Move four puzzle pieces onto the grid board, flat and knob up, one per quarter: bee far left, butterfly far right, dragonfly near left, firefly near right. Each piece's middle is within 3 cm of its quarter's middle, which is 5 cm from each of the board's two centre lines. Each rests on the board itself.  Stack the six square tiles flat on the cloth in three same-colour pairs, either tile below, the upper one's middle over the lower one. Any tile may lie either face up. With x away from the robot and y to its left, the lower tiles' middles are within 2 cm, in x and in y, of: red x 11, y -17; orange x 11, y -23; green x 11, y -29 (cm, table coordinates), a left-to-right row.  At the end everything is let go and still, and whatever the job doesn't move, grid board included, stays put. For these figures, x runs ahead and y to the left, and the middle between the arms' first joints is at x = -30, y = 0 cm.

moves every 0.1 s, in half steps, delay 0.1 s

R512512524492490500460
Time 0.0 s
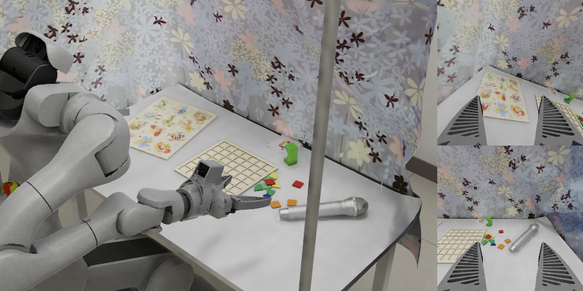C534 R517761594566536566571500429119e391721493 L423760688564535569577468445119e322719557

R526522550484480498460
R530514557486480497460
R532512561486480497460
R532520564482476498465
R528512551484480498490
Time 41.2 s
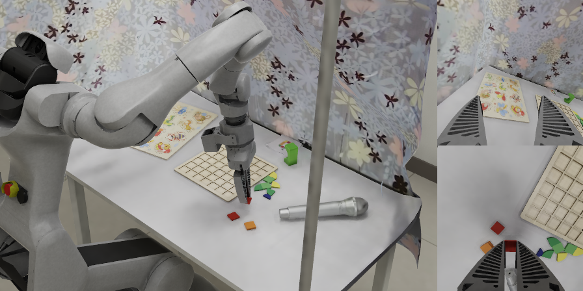C534 R516791621512599496531500595022e515650565 L423760688564535569577468445119e322719557

R482520487
R482524484499496499500
R483520486
R487516490500496500500
R490512493e506512497
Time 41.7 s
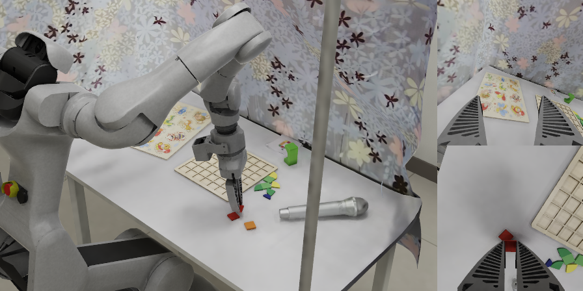C534 R511795618513599496527500596022e515650566 L423760688564535569577468445119e322719557

R493510493
R496508496
R496508499501498499500
R496508499
R499504499
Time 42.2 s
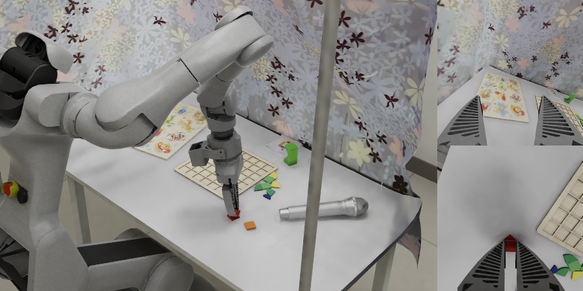C534 R509798616513599497526500596022e516652566 L423760688564535569577468445119e322719557

R501504501
R503504503
R503504503
R504500504
R504498504
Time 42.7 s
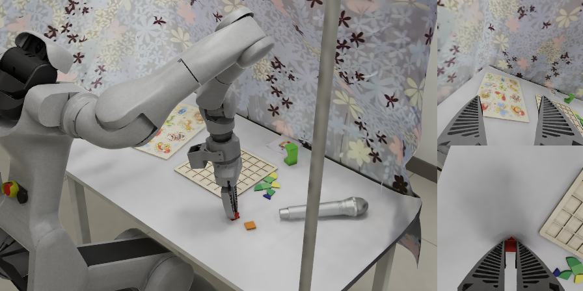C534 R508799615513599497526500597022e516653566 L423760688564535569577468445119e322719557

R504498504
R504498504
R503498503
hold
hold
hold
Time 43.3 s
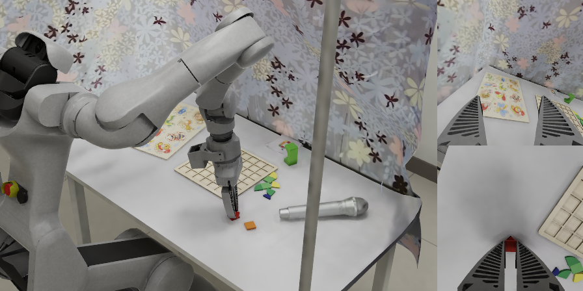C534 R509799616513599497526500597022e516653566 L423760688564535569577468445119e322719557

hold
R501500501500498500514
R501498501500498500509
R508474509500494497505
R517450514499490496500
R535454530500484492500
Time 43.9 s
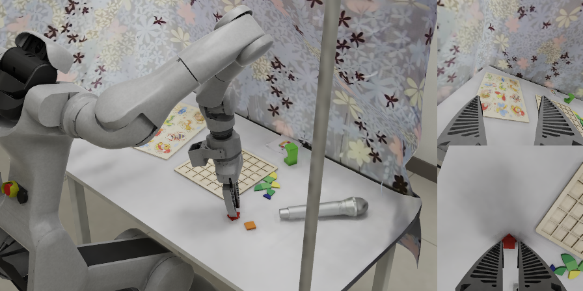C534 R510796617515599497523499597030e515651566 L423760688564535569577468445119e322719557

R548468543500478489500
R545480537499480490500
R545490537499480490500
R552498542499480490500
R546502539499482490500e501516513
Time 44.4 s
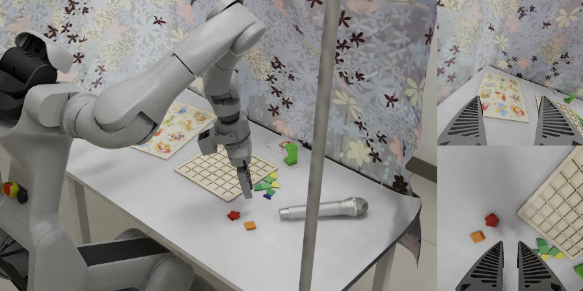C534 R521789628524597501506497600030e512647569 L423760688564535569577468445119e322719557

R543506536497480491500e503520514
R541506536497480491500
R538506530497484491500
R525506517497490494500
R518514510497490497500
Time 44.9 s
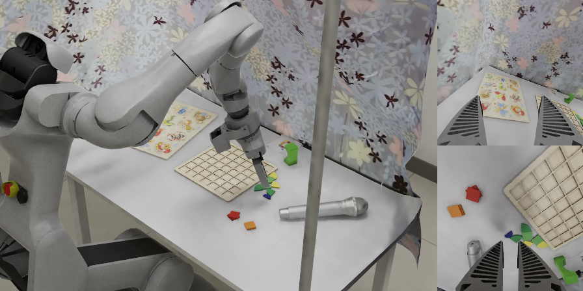C534 R532788638532595505491497600030e512650573 L423760688564535569577468445119e322719557

R517518509499490496500
R514520509499490496500
R513518507497492497500
R510516504499494499500
R507514502499494499500
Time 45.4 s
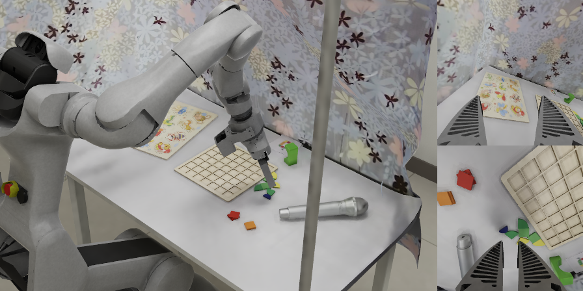C534 R536791642535593508483498599030e511652575 L423760688564535569577468445119e322719557

R506512500
R506510500499496499500
R507512502499494499500
R507512502499494499500e506514500
R503510497
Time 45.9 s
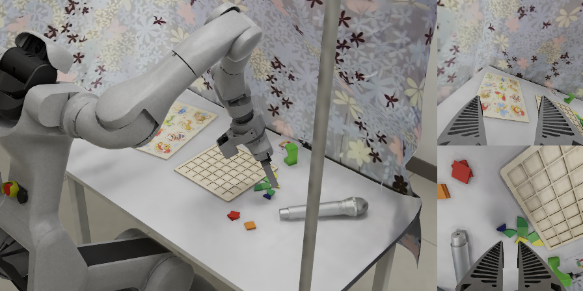C534 R538793643536593509479499598030e511653576 L423760688564535569577468445119e322719557

R499506496
R499502496
R499502496
R499502496
R500502497
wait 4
R497510500499500499471
R497518500499498499471
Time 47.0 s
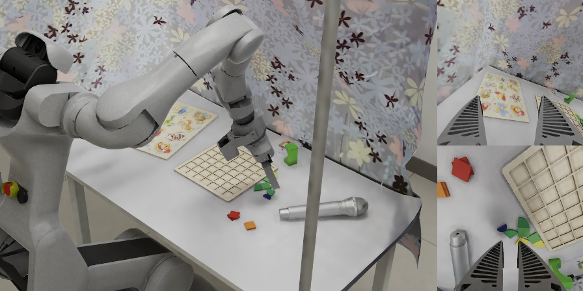C534 R538794643536593509478499598020e512655576 L423760688564535569577468445119e322719557

R500518500500498500490
R503516500
R504512499
R504510499
R506508500
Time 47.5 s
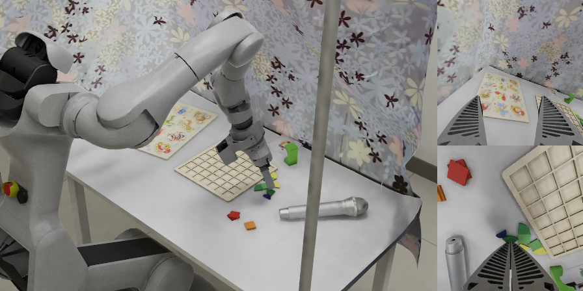C534 R537798643535593509477500597000e512657577 L423760688564535569577468445119e322719557

R507506499
R508506500
R508504500
R511504500
R516502499
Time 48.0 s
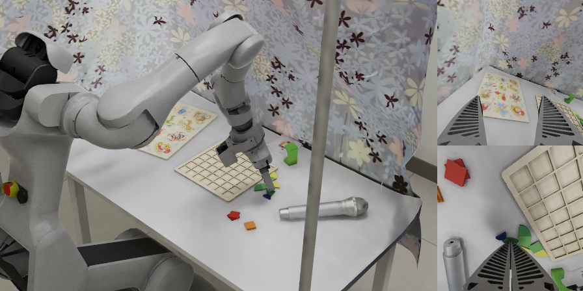C534 R537799643535593509477500597000e513658577 L423760688564535569577468445119e322719557

R517500497
R514500495e509508489
R510494496e509504486
R503490497
R500492500
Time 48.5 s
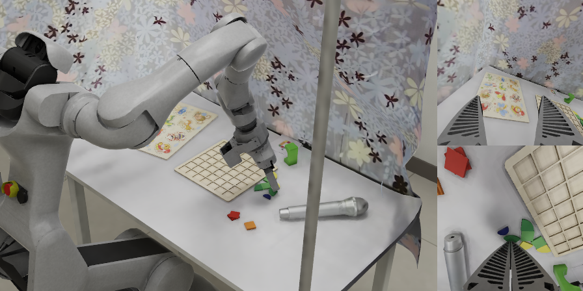C534 R540799642536593509477500597000e514659575 L423760688564535569577468445119e322719557

R500494503
R500496500
hold
R501496501
R503496503
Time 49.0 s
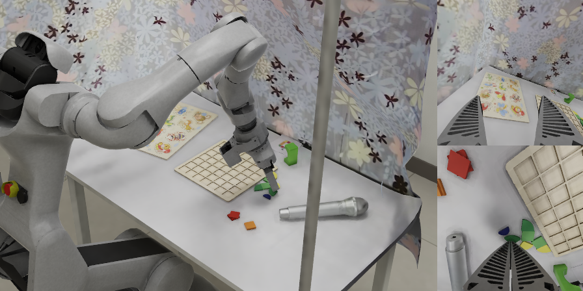C534 R540798642536593509477500597000e514658575 L423760688564535569577468445119e322719557

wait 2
R489496511500500500529
R479494521500500500529
R477494522500500500521
R484498515
R487500513
R490500510
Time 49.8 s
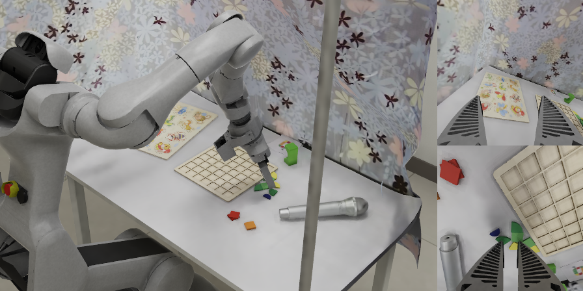C534 R536796647536593509476499597028e512658577 L423760688564535569577468445119e322719557

R493500507
R493502504
R491502506
R491502506
R494500506
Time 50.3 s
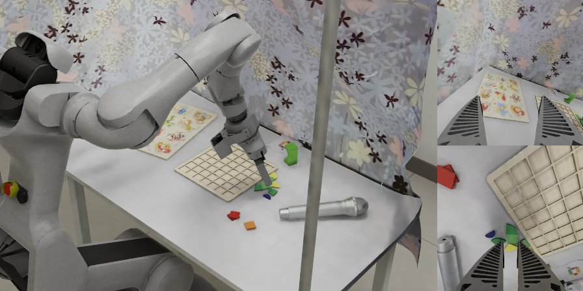C534 R534796649536593509476499597028e511659579 L423760688564535569577468445119e322719557

R496502501
hold
R499504499
R499504499
R500504497
hold
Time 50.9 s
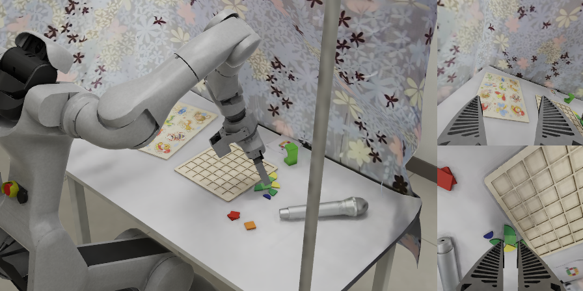C534 R533796650536593509477499597028e511659580 L423760688564535569577468445119e322719557

hold
hold
R500506500
R500510500
R500512500
R501512501
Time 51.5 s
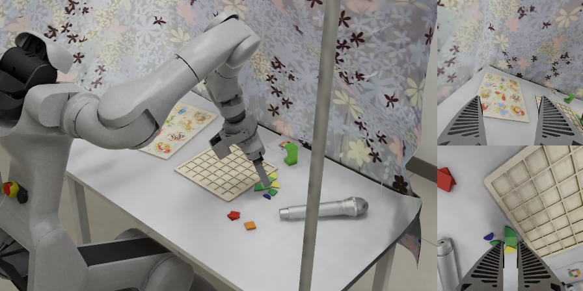C534 R533797649536593509477500597028e511660580 L423760688564535569577468445119e322719557

R501512501
R503508500
R503508500
R506508500
R506506500
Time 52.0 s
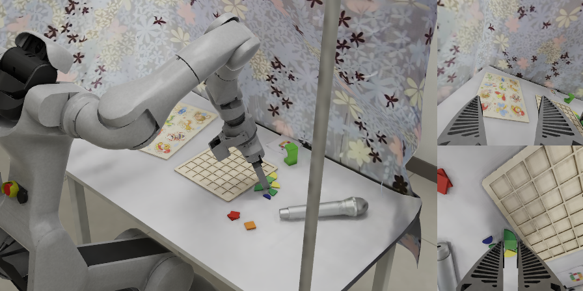C534 R533799649535593509478500597028e511661581 L423760688564535569577468445119e322719557

R504502501
R504500501
R504500501
R503500500
hold
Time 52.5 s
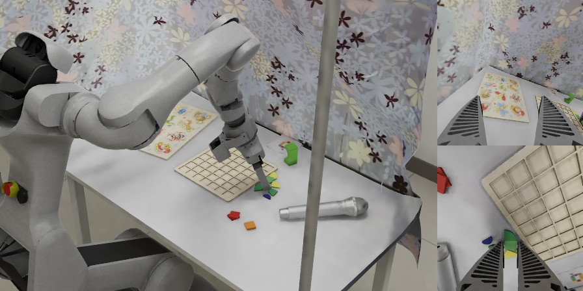C534 R533800649536593509477500597028e511662581 L423760688564535569577468445119e322719557

hold
hold
R500500500500500500488
R500500500500500500488
R500500500500500500494
R500500500500500500495
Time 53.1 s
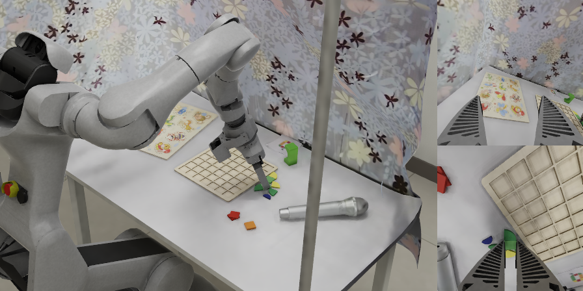C534 R533800649536593509477500597022e511661580 L423760688564535569577468445119e322719557

R500500500500500500495
R500500500500500500495
R500500500500500500505
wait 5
R500464500500506500500
R501428499500510500500
R500410477501518499500
R498416449501520499500
R497448433501518499500
R497476431501516501500e515476455
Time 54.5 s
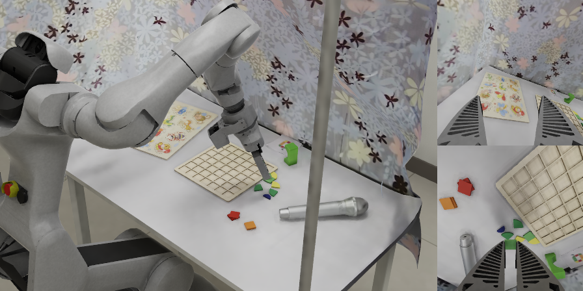C534 R533785642537593504488500599022e511651576 L423760688564535569577468445119e322719557

R495494426501516501500e518488455
R498496449500512500500
R496496448500510500500
R497498436500512500500
R495498424500514500500
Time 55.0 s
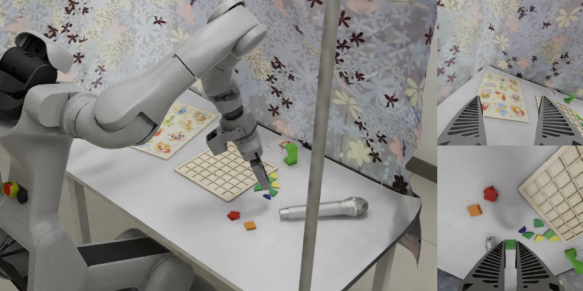C534 R532784626537593501498500600022e513647567 L423760688564535569577468445119e322719557

R496496450501510501500
R495496449501510501500
R497496436500514500500
R494496425500516500500
R496496450500510500500e510502465
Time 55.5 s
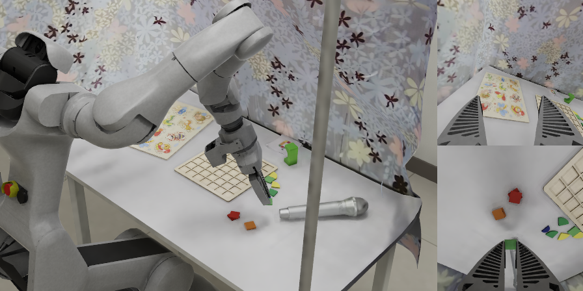C534 R531784610537593497508500600022e515645559 L423760688564535569577468445119e322719557

R495508452500510500500e513512468
R495520441501514501500
R491526431501516501500
R492516457499510501500
R495526483499506501500
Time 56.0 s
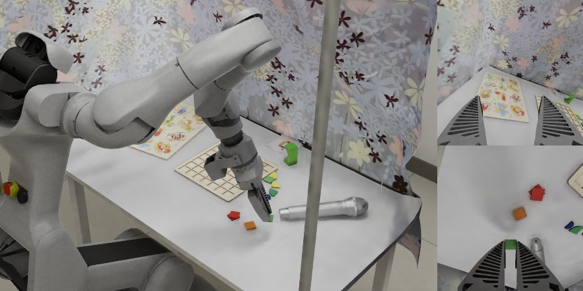C534 R530787597537593494518499598022e518648552 L423760688564535569577468445119e322719557

R497538494499506501500
R494540497499508501500
R494534497500506500500
R496526499
R496522499500504503500
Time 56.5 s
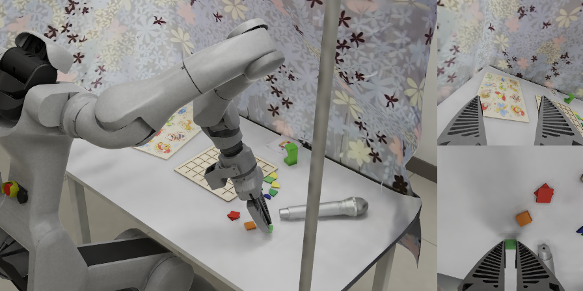C534 R530794596537593492522499597022e520655555 L423760688564535569577468445119e322719557

R496516501
R493514501
R492514500500502503500
R494514500500504500500
R496510501
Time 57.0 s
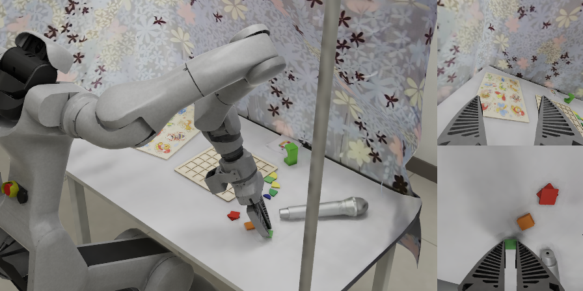C534 R530798595537593491524499597022e521658556 L423760688564535569577468445119e322719557

R497508500
R496508501
R496504501
R496502501
hold
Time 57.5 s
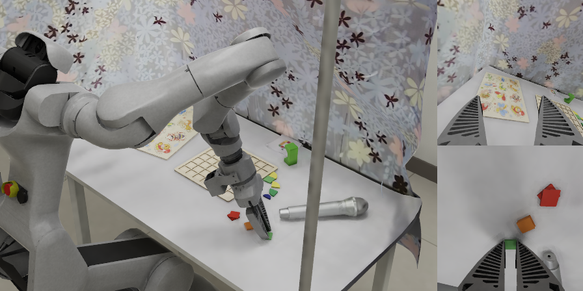C534 R530799595537593491525499597022e521660556 L423760688564535569577468445119e322719557

hold
R497500503500500503514
R497498503500500503509
R497468500501504504505
R499438499501506504500
R501420521506510509500
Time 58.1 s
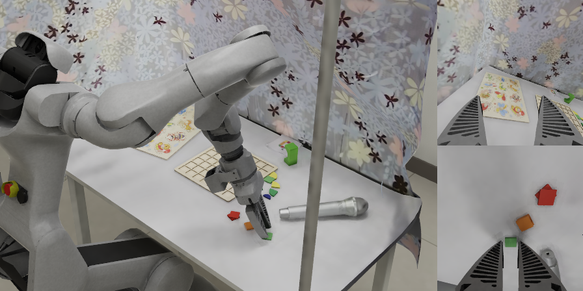C534 R529796595535593491527500596030e521658555 L423760688564535569577468445119e322719557

R505418542507514513500
R510446565508514511500
R510478579507512510500
R508498574504510510500
R505504571504510510500
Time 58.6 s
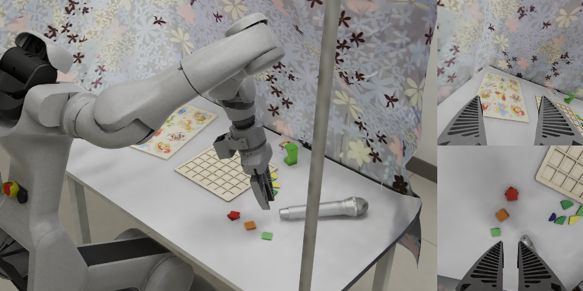C534 R531783608526596492537497593030e519651552 L423760688564535569577468445119e322719557

R502506571504510510500e505536531
R502506568503508511500e505538531
R505508568503508511500
R506504572504510510500
R503506569504510510500
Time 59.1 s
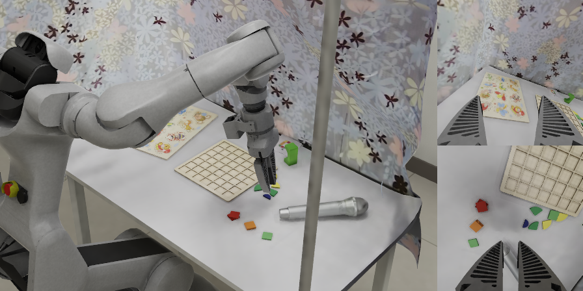C534 R533783626518598494546497589030e520659560 L423760688564535569577468445119e322719557

R503506569504508510500
R503506572503508511500
R503504572503510511500
R502508571504510510500
R502510571504508510500
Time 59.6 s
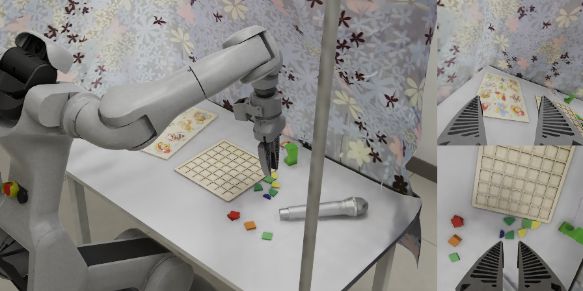C534 R536783644510599497554497584030e518667571 L423760688564535569577468445119e322719557

R501510564503506509500
R498508544501504507500
R494522520501504507500
R494534508503504506500
R494536506503504506500
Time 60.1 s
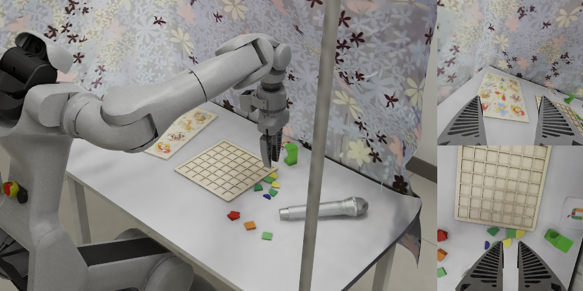C534 R537786655504600498560499580030e514676579 L423760688564535569577468445119e322719557

R496528507
R496522507
R496516507501500504500
R496514507
R496512504
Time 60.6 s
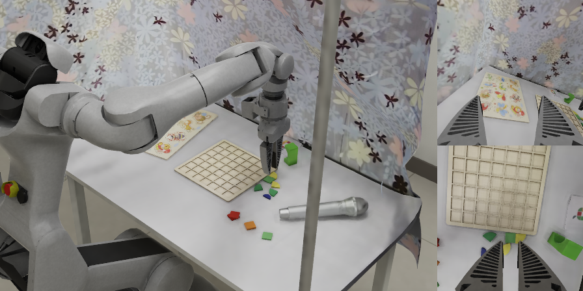C534 R537792656502600500562499579030e514681580 L423760688564535569577468445119e322719557

R493512504500500503500
R496510504
R494512503501502504500
R494506503
R496502501
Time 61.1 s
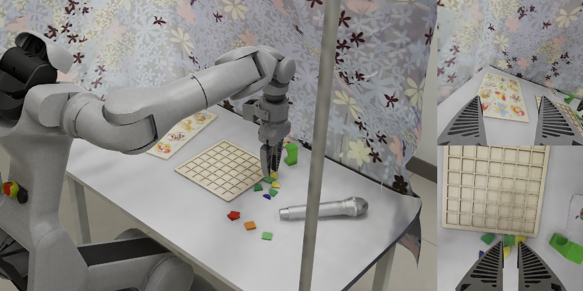C534 R537795656500600500563500578030e513683581 L423760688564535569577468445119e322719557

R497500503
R496500501
R496500501
R497498503
R497498503
hold
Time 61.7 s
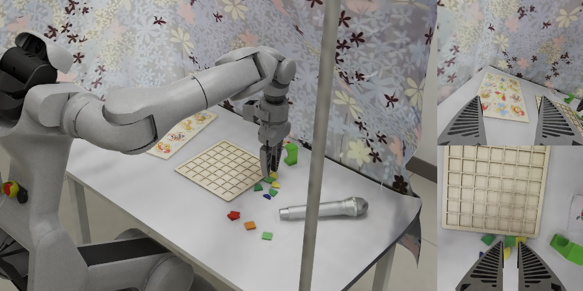C534 R536795657500600500563500578030e513684581 L423760688564535569577468445119e322719557

hold
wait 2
R497508500501500499471
R496516499501500499471
R500516497499502499490
R503518497
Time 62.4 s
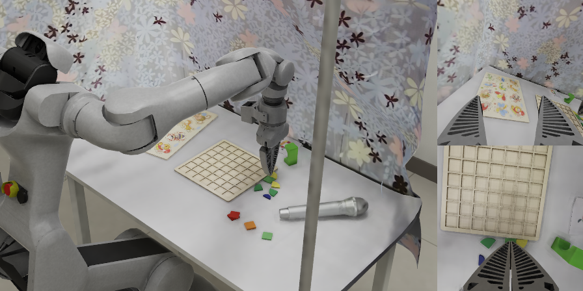C534 R535797657500600501562499578000e513684581 L423760688564535569577468445119e322719557

R501516496
R500514494
R501510496
R503510497
R501510499
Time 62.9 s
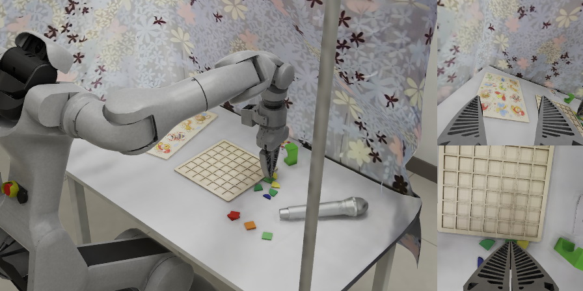C534 R535799657500600500563500577000e513686581 L423760688564535569577468445119e322719557

R501510499
R500506494
R499504493
R502502490
R502500487
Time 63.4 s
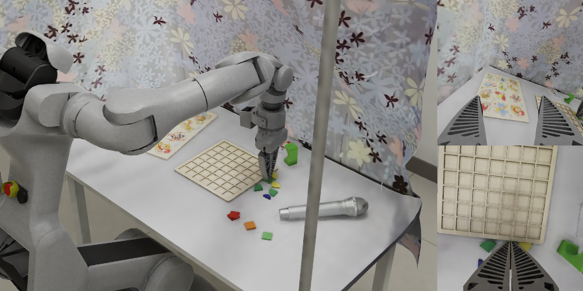C534 R534800656499600501563500578000e513686581 L423760688564535569577468445119e322719557

R502500487
R502502487
R506496489
R506490492
R509490494
